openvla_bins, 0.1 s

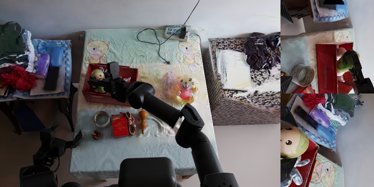R -229 -88 1296, -63 -29 72, 78 -31 55, 70. L -334 166 1189, 22 -44 87, 97 22 -13, 108. Camera 1280, 1 -43 -90

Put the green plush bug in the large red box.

131 128 122 129 129 127 198 128 128 128 128 128 128 255
